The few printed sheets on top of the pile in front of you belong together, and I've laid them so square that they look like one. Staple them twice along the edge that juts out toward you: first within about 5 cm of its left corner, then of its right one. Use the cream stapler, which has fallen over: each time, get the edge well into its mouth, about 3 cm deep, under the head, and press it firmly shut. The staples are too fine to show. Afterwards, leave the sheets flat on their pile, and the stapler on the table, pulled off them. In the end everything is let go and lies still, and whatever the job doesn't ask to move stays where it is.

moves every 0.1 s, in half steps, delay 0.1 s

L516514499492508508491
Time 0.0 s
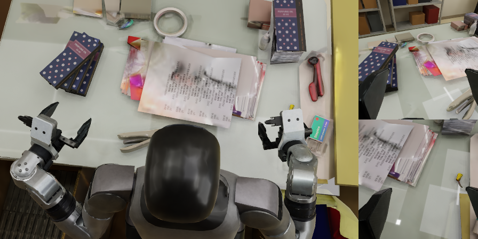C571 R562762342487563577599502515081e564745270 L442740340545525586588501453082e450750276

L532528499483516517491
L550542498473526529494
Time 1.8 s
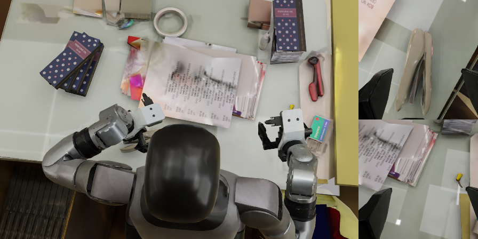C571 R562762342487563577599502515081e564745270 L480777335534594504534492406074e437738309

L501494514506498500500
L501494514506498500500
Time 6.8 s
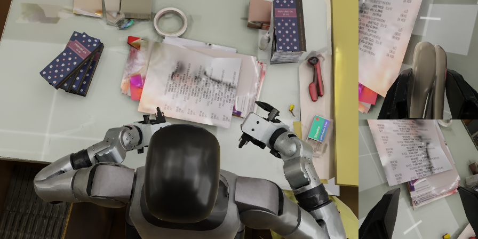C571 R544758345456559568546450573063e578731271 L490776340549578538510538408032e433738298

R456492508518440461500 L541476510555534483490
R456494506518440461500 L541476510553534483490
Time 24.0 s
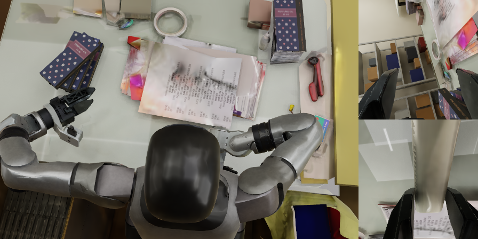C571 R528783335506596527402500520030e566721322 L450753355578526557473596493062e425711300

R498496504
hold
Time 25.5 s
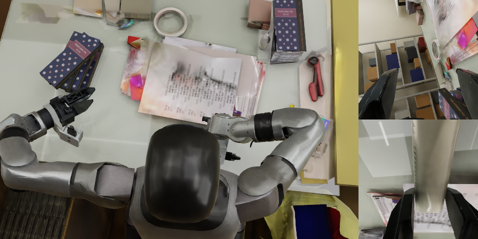C571 R529783345504595531402499517030e566717323 L450753355578526557473596493062e425711300

R509512518492502500490
R504520510484502503490
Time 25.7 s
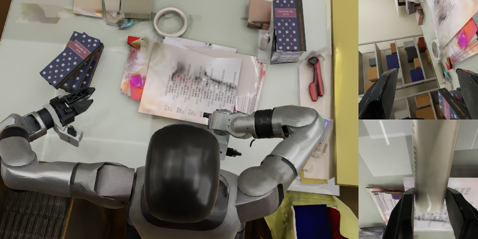C571 R530784348505595531402499517030e566717324 L450753355578526557473596493062e425711300

R506526494482502501490
R507526482484502499490
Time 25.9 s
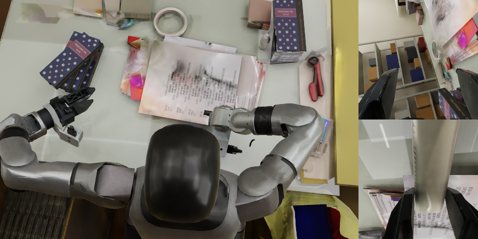C571 R530785349504596528402499517030e566716324 L450753355578526557473596493062e425711300

R513530469486504497490
R516536461484504495490
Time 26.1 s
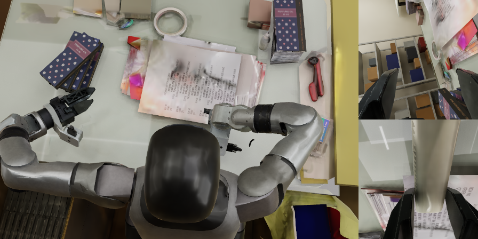C571 R530785349503596527402498518030e565716325 L450753355578526557473596493062e425711300

R516538459484504495490
R518542455482502495490
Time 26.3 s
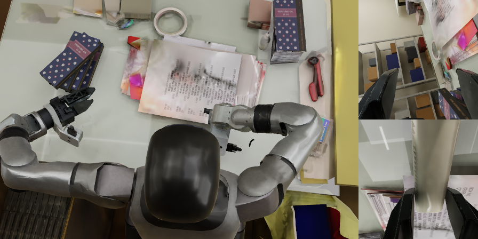C571 R530785349503596527402498518031e565716325 L450753355578526557473596493062e425711300

R518540457482502495490
R500500500500500500490
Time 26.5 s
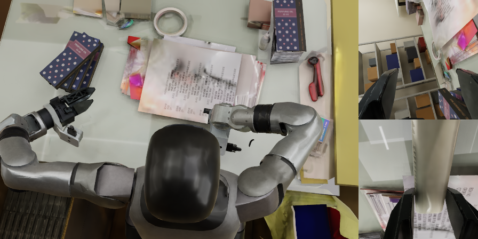C571 R530785349503596527402498519031e565716325 L450753355578526557473596493062e425711300

R500500500500500500490
R502502494
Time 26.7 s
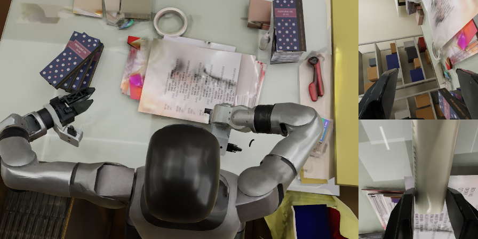C571 R530785349503596527402498519031e566716324 L450753355578526557473596493062e425711300

R502504494
R502504494
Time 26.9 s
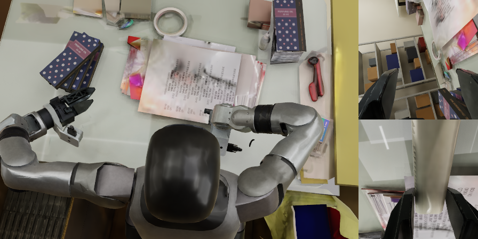C571 R530785349503596527402498518031e566716324 L450753355578526557473596493062e425711300

R503510488494502498490
R505516482490502498490
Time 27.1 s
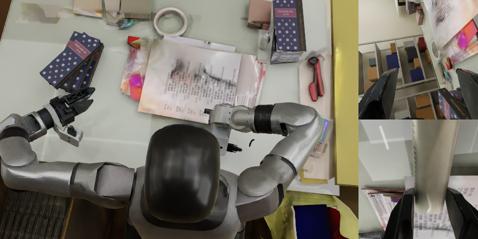C571 R530785349503596527402498518031e566716324 L450753355578526557473596493062e425711300

R509520478488502497490
R511524475488502497490
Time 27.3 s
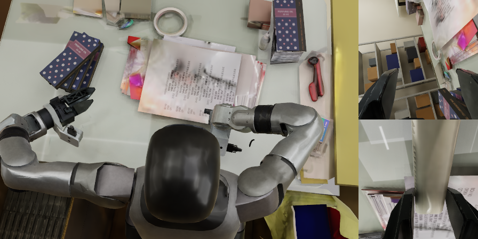C571 R530785349503596527402498518031e566716324 L450753355578526557473596493062e425711300

R511526469486502497490
R512530465486502495490
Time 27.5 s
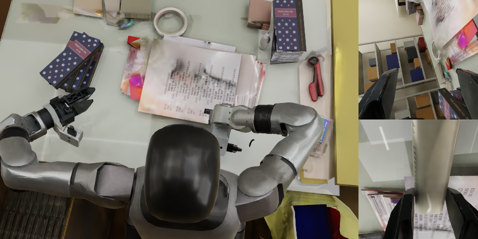C571 R530785349503596527402498519031e566716324 L450753355578526557473596493062e425711300

R510528467486502495490
R511526469486502497490
R509520476490502496490
R505514484492500498490
R505514482492500498490
R505514482492500498490
R507514482492502496490
R507516482492502496490
R507516482492502496490
R507516482492502496490
R507516482492500496490
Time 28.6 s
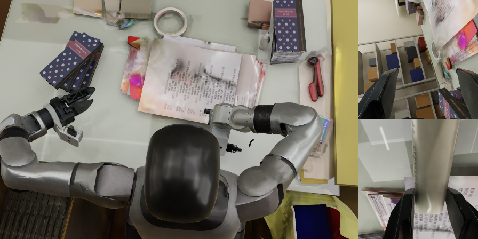C571 R530785349503596527402498519031e565717324 L450753355578526557473596493062e425711300

R507516482492500498490
R507516482492500498490
R507514482492500498490
R507516482492502496490
R507516482492502496490
R507516482492502496490
R507516482492500496490
R507516482492500496490
R506504490498500498490
R502494496506500498490
R502488494510500496490
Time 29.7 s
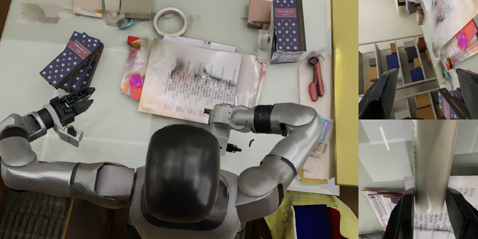C571 R530785349503596527402498519031e566717324 L450753355578526557473596493062e425711300

R502486496514500495490
R500490490510502498490
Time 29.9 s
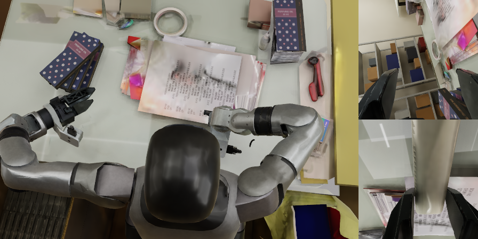C571 R530784348504595530402499518031e566717324 L450753355578526557473596493062e425711300

R499496484
R497500468
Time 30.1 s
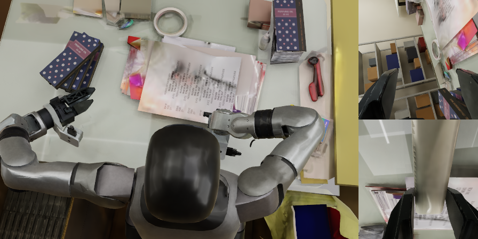C571 R530783347505594532402499518031e566717324 L450753355578526557473596493062e425711300

R494500458
R492500450
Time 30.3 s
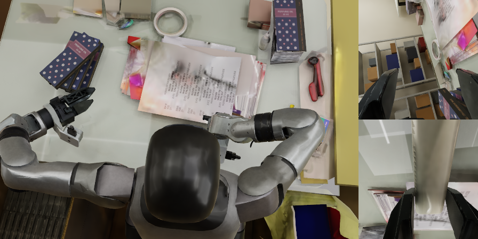C571 R529783344505594533402499519031e567718323 L450753355578526557473596493062e425711300

R490500450
R490500460
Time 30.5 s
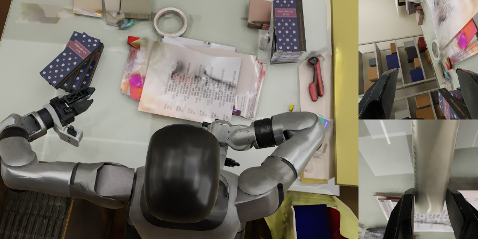C571 R529783340506594533402499519031e567720322 L450753355578526557473596493062e425711300

R493502470
R497502484500500500526
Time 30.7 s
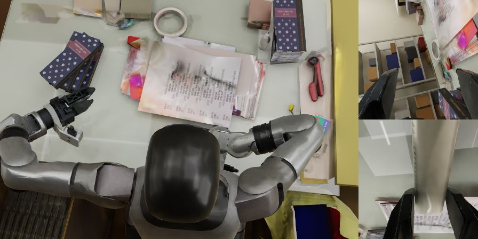C571 R528783337506594533402499519031e567721322 L450753355578526557473596493062e425711300

R498502490500498500526
R500502496500498498523
